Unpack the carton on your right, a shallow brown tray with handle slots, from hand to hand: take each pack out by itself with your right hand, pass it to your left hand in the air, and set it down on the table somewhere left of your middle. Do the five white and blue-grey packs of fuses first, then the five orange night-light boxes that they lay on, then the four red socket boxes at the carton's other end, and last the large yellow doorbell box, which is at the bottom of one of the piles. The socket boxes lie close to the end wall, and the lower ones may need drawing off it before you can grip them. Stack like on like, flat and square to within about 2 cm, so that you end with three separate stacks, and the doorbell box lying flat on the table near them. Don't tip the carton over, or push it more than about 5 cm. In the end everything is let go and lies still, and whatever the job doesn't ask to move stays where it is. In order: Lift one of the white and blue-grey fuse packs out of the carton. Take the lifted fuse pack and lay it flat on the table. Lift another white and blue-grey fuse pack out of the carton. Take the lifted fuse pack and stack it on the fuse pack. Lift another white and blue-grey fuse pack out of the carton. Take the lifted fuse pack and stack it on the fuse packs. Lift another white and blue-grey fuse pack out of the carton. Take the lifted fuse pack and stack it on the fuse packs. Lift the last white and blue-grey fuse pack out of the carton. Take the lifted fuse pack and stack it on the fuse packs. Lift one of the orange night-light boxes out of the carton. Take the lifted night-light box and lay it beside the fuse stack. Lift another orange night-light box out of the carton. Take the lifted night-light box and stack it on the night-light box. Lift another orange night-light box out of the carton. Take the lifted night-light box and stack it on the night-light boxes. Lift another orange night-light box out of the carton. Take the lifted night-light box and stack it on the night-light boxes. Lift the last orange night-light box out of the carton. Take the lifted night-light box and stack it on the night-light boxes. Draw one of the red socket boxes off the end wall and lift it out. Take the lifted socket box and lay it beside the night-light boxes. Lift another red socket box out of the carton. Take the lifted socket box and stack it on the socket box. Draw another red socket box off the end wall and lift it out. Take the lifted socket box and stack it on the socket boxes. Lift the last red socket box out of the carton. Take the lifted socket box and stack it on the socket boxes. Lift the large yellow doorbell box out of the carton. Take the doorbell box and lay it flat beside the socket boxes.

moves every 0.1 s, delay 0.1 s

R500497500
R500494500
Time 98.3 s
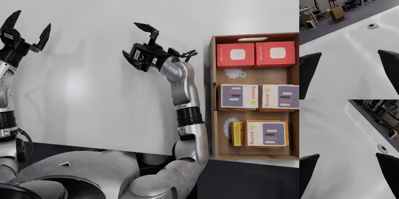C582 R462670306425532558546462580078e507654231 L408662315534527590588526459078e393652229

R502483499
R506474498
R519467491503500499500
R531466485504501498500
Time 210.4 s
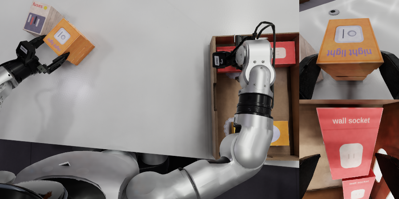C582 R536682288507599509502490600075e528625237 L423666296559550564572504431066e381642225

R520502496488501485500
R515502495491501489500
R508501496495500494500
R502500500497499497500
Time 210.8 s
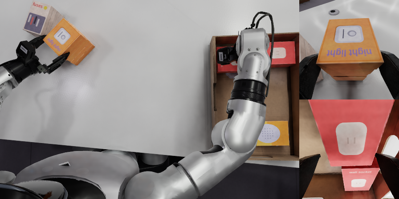C582 R543682287521598498504501600075e524624242 L423666296559550564572504431066e381642225

R501500501498498498500
hold
hold
hold
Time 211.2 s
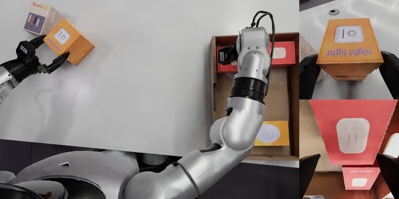C582 R544682286523597496504503600075e524624243 L423666296559550564572504431066e381642225

hold
hold
hold
hold
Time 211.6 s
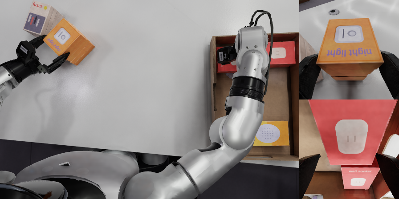C582 R543682287524597496503503600075e523624244 L423666296559550564572504431066e381642225

hold
R500500500500500500464 L500500500500500500514
R500500500500500500464 L500500500500500500512
R499500499500500500477 L500500500500500500510
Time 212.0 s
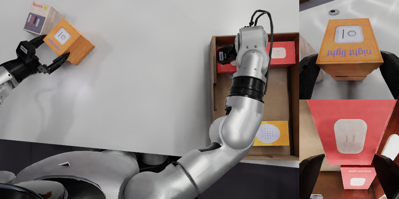C582 R543682287524597496503503600058e523624244 L423666296559550563572504430071e381642225

R500500499500500500489 L500497501
R500500500500501500489 L500497501
R501500499500501500489 L500497501
L500498501
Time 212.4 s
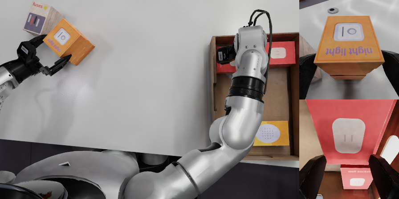C582 R543682287524597496502503600052e523624244 L423666296559550563572503430076e381642225

R500495500 L500494500
R501490499 L500490500
R500474500503500500490 L505477499501502502500
R499460502507500500490 L510466499502504503500
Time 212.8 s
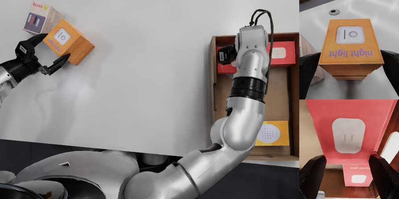C582 R544680286525597495503504600052e524623242 L423664296558550564572505431076e380641226

R496457504512500501490 L527464498507510509500
R492462505515499502490 L541471496510515514500
R480474515518499502490 L557485494514522521500
R469482524520498501490e505491491 L563498494516525525500
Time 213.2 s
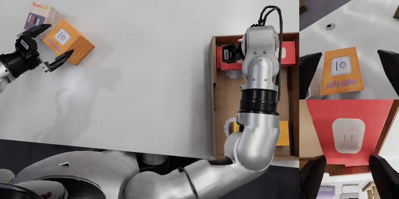C582 R544667287526596507504492600052e529618237 L433652296561550561560520423076e381637233

R449487536524497504490e500498501 L568506493518527527500
R439489538526496505490 L569510492518527529500
R427493535527494512490 L564509492518525528500
R425492528527494516490 L557511493516523527500
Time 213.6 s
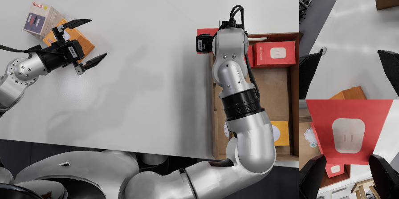C582 R526664299520592534500466594052e529618236 L456651294565555553522553418076e389632248

R426494514523494521490 L541512497512516521500
R427495505520494524490 L530510500509511516500
R441496498515496522490 L518511505505505509500
R452495497512497519490 L514510509503502505500
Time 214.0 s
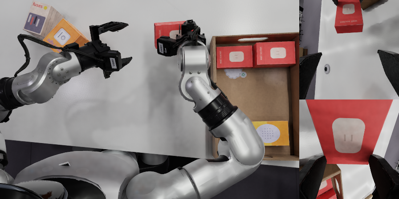C582 R500665303496584555505445584052e527626236 L470654293562562548492565425076e400628257

R472493499508499512490 L512512512
R484494500505499507490 L515511514
R494493502504500503490 L512508513
R497496502503500501490 L508504511
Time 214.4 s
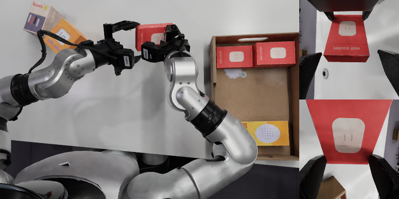C582 R491664303485578561511441580052e526631236 L475659295561564547490565425076e405629259

R498496502 L503499508
R498496502 L502497505
R498496502 L501495503
R499497502 L502495503
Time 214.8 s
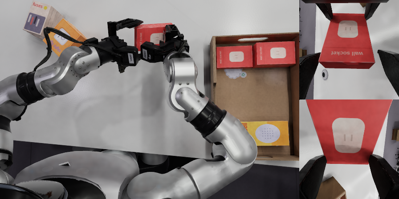C582 R490663303484578561511440579052e526631235 L476661297561564547490565425076e407629259

R499497501 L502495503
L501495503
L500497502
hold
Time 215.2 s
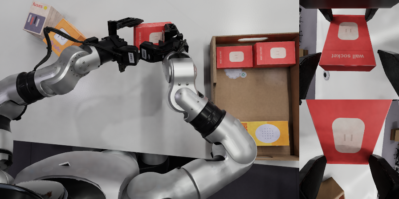C582 R490662303484577562511439578052e526631236 L476660298561563548490566426076e408629259

hold
hold
L500500500500500500463
L500500500500500500463
L500500500500500500476
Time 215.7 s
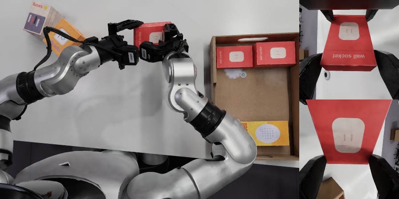C582 R490663303484577562511439578052e526632236 L476659298561563548490567426061e408629259

L500501500500500500482
L500500500500500500482
L500500500500500500482
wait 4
R501500501500500500525
R502501501500500500525 L499500499
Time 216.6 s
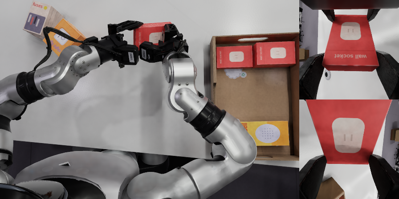C582 R490662303484576563512439578055e526632235 L476659298561563549490567426058e407629259

R508503501499500500517 L493498497499500499490
R514506501 L487495495499499498490
R521506502 L473495486493496494490
R525505503 L467496475488495490490
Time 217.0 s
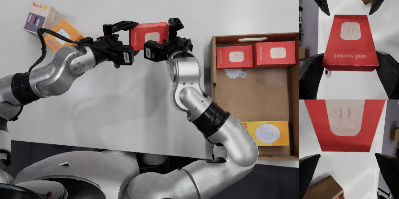C582 R493663304485576563512438578075e527631234 L472659297560563549491567426058e403629257

R530503503501504507500 L456498464482492484490
R533501504503509513500 L450498459480490481490
R535498505507519525500 L445506461478488479490
R536495507511527534500 L445511464479488477490
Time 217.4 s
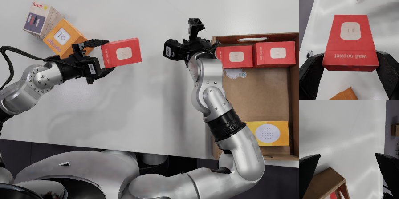C582 R504666305483574565523438575075e529632228 L454662285564564543512548413058e388634244

R538493507513535542500 L447521472480489476490
R539491508515538546500 L448527479481489476490
R540491506515540547500 L456530490485490480490
R542494503514540546500 L461532493487491484490
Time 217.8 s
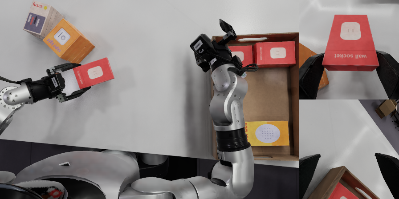C582 R517664308483554583576454545075e525641220 L436672274572558538535517408058e377637223

R542495497512543543500 L477525496492495490490
R542497492510545540500 L487520495495497494490
R540497486506548534500 L495511496498499497490
R539497484503551529500 L498507494
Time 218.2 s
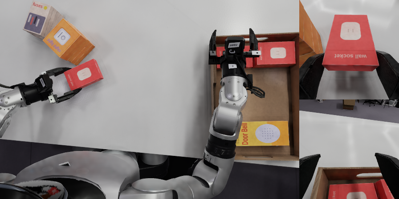C582 R534662308511537592599497489075e515652219 L428679274576552539542505410058e378640218

R538495483501553526500 L500504494
R537498481499554525500 L501503494
R536503480497553525500 L501503494
R535505480496553524500 L501503494
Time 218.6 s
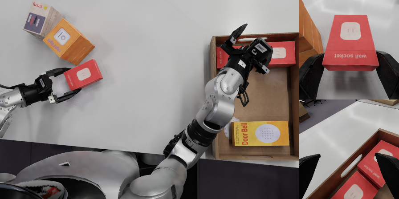C582 R551660301555546570566528430075e502655232 L428680274576552539543505410058e378640218

R530512482495546521500 L501502496
R525516486496540518500 L501501498
R515516493498525510500
R509512499499515505500
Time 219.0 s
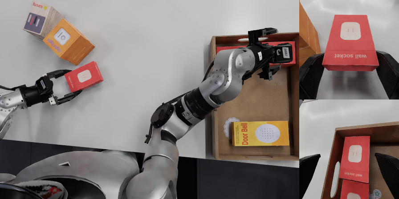C582 R563666292569565530509534406075e496647247 L428681273576552538542504409058e378640217

R503503504501505500500
R500495509
R498490510502497496500
R498489511502496496500
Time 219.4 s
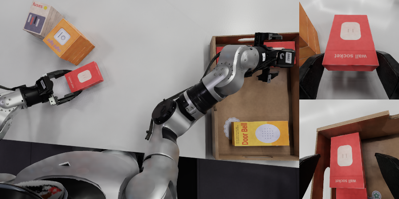C582 R565671289569569521496532405075e497645249 L428681273576552538542504409058e378640217

R498489511502496496500
R497489511502496496500
R498490509502497497500
R499493506501498498500
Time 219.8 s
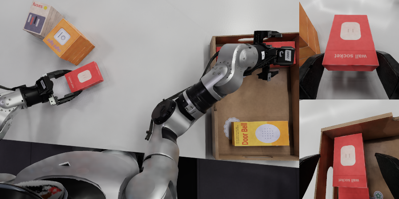C582 R565670290570568522499533406075e497645249 L428681273576552538542504409058e378640217

R499497504
R500498502
hold
hold
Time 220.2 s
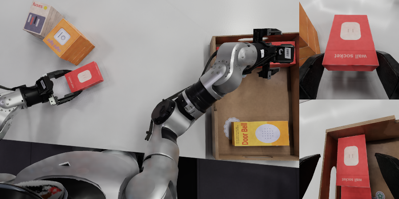C582 R565669291571567524500533406075e497645249 L428681273576552538542504409058e378640217

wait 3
R500501500500499503500 L500501500
R500502501500498506500 L500502500499499500490
R500508500499496515500 L499505500498497499490
R499514499498495522500 L499509500497496499490
R496522500497494522500 L499513500497496499490
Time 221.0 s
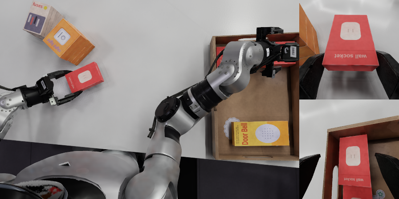C582 R565669292564573526500533406075e500643250 L428682272576552538543503410058e378640217

R495526500497495518500 L499515500498496499490
R495525500498497511500 L499514500
R497520500499498506500 L499513500
R498514499497500503500 L499510500
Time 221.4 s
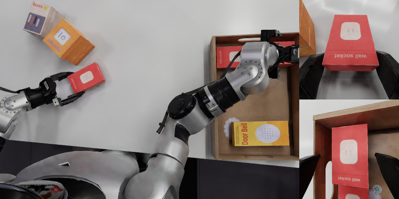C582 R564676292548584527499531405075e505639251 L428685272576552539546499411058e380643217

R499512496493500501500 L500507500
R499510496492500501500 L500503500
R500507497492500500500
R500504498495501500500
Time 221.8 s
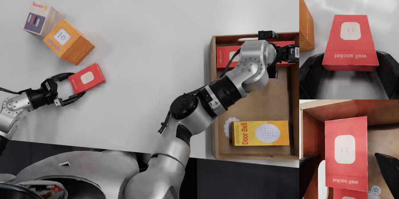C582 R564679292546586522499525403075e507638251 L428687272575552540547499412058e381644217

R499503499497500500500
R499502498
R499501496
R500500492
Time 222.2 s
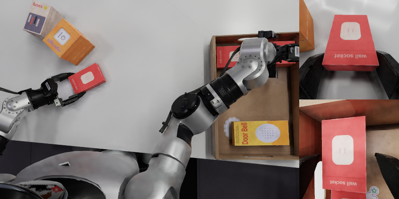C582 R564680291546587519499522403075e507637251 L428688272575552540547500412058e381644217

R500502487
R500503487
R500502489
R499503493498501501500
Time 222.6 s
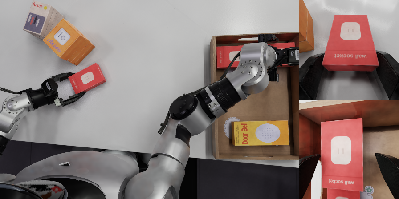C582 R564679289547586520500523403075e506639250 L428688272575552540547500412058e381644217

R498504496
R495504498494501501500
R492503499490501500500
R489503500486500500500
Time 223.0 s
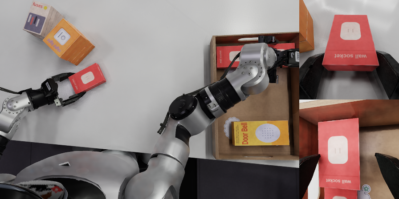C582 R563679288547587516498520402075e506639251 L428688272576552540547500412058e381644217

R488504499485499501500
R490505498488499501500
R491506497491499501500
R493506498494499501500
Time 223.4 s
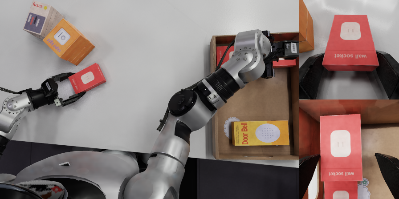C582 R561678289548588506498507400075e506635253 L428688272576552540547500412058e381644217

R495505498496500501500
R498502498
R500500498
hold
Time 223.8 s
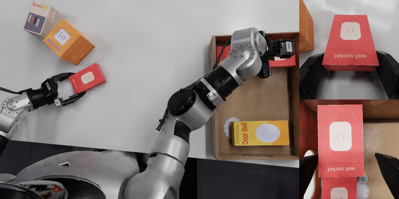C582 R559680288546589503499504400075e506635253 L428688272576552540547500412058e381644217

hold
hold
hold
hold
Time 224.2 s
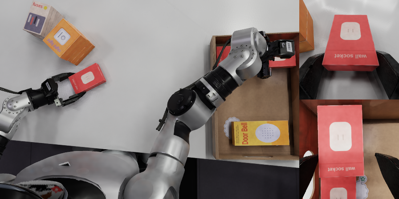C582 R559680288547588502499503400075e506635253 L428688272576552540547500412058e381644217

R500501500500500500464 L500500500500500500520
R500500500500500500464 L500500500500500500520
R500501499500500500477 L500500501500500500515
R500501500500500500483
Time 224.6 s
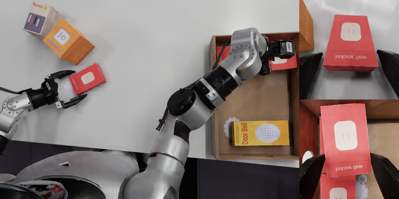C582 R559680288547588502499503400058e506635253 L428688272575552540547500412075e381644217

R500500500500499500483
R500501500500500500483
hold
R501495499 L500495499
R501490500 L500491499
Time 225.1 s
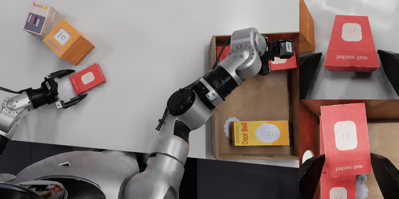C582 R559680288547588502499503400058e505635254 L428688272575552540547500412076e380643217

R501474500502500500490 L501473499
R501460502504500500490 L502459501501500500500
R498456503508497498490 L507444502503502501500
R494461505510492497490 L514436502504503501500
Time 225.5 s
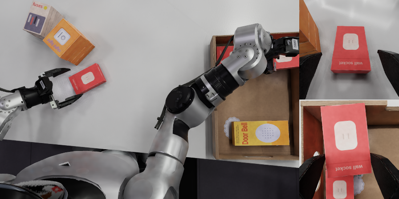C582 R560671288547588504499504400058e504634255 L427679272575554540546502411076e377639217

R486473510513482491490 L520443504507504504500
R479482516515473486490 L525454505509506506500
R469489523516462480490 L527472506510507508500
R467484526517458476490 L526485506510507510500
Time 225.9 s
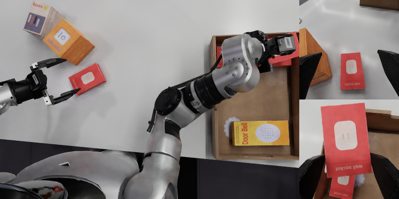C582 R555665291552581525521516404058e499639252 L434661275574554540540513409076e374632221

R459484531517453475490 L526495505510506510500
R455483534518452475490 L525498506510506511500
R452484534518451475490 L525498507511506511500
R451484533519451476490 L525498508511507512500
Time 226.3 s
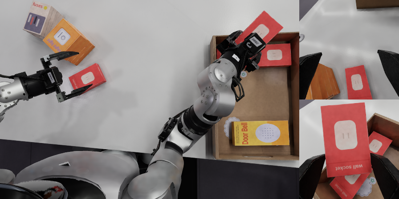C582 R543662300549559564571516431058e501653237 L444657277572556541529528409076e377632230

R450486529518451477490 L524499510511506512500
R452487523517453477490 L524499513511506511500
R457490513515454476490 L524499515511506511500
R458492505514454476490 L523498518512505511500
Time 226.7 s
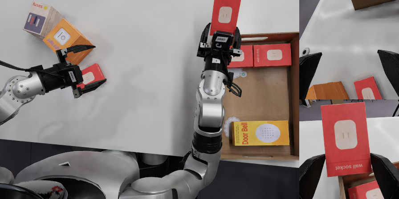C582 R524658310513536592599499486058e513653221 L453656281569559541516544411076e383632242

R461494497512454476490 L523498518512505512500
R462495493510455476490 L523498519512506512500
R465496490509455475490 L523497519511506511500
R466497489508455474490 L523496520512505510500
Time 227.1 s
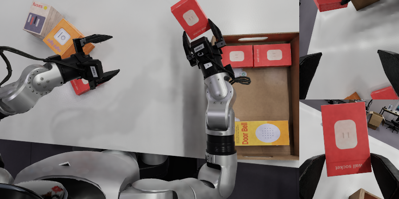C582 R506658309466528590586471542058e520648218 L462655287565562544502557418076e392630251

R466496489508455474490 L520496517510505509500
R468499488508456475490 L516496515509504507500
R472500488507461478490 L512498513507502504500
R478501489505467481490 L510500511505501502500
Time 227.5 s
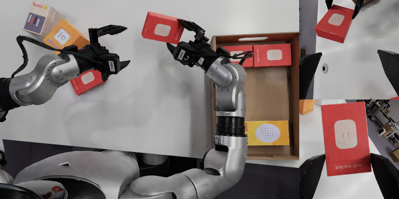C582 R490658304431538562538447575058e523642227 L468655292562564546491564424076e399626257

R488501493504479487490 L513504513503500501500
R495499496503488493490 L515507516503500500500
R500497499502496498490 L514507516503499500500
R502494502 L511504514504499500500
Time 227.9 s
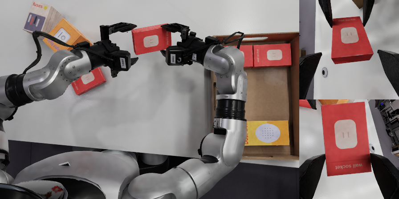C582 R484661300423548542507441581058e522640234 L473658294561565546489564424076e404627259

R503492504502501502490 L507500510503499500500
R503491505503502502490 L504496507503500499500
R503491505503502502490 L502493506503500499500
R503491505503502503490 L502492505503500499500
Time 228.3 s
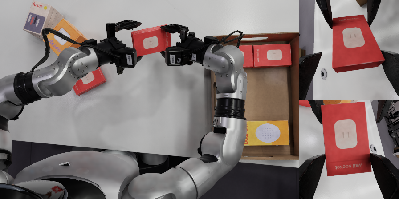C582 R483661299423549541505442581058e521639235 L475661296561565546489564424076e406628259

R503492504502502502490 L501493505503500499500
R503495503 L502493504503500499500
R501496501 L502494503
R501497501 L501495503
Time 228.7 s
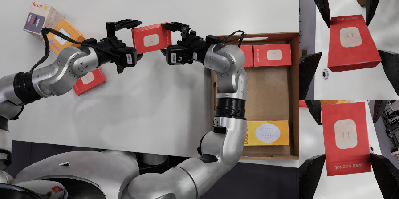C582 R484659300423548543508440580058e521640235 L475660297561564547489566425076e406628259

L501497502
hold
hold
hold
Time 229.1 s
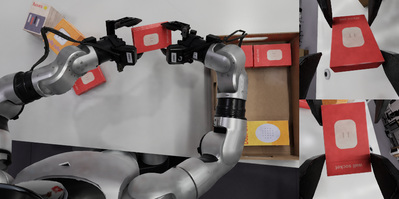C582 R484659300423547543508440580058e521639235 L475659298561563548490567426076e407628259

hold
L500500499
L499501499500499499500
L499502498501498498500
L498503498501496497500
L497504498501496497500
L498504498501496497500
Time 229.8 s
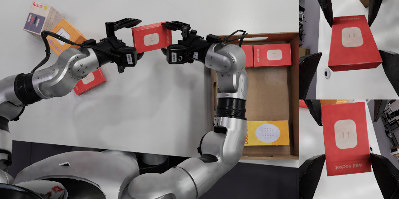C582 R484659300423547543508440580058e521639235 L475659297561561550493568427076e406629259

L499503498
L499502499
L499501498
L499502498
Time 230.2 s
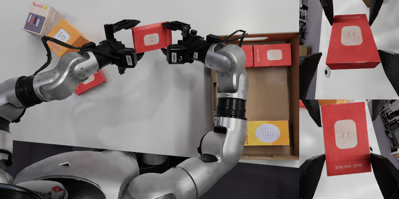C582 R484659300423547543508440580058e521639235 L475660297561559553496569427076e406631258

L500502498
L499502500
hold
hold
